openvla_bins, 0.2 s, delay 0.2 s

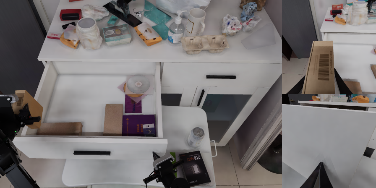R 53 243 888, -45 -66 61, 89 -37 26, 0. L -412 43 762, -8 -57 82, 100 -5 6, 35. Camera 1076, 0 -59 -81

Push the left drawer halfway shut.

130 114 137 128 127 130 0 160 132 123 126 134 138 0
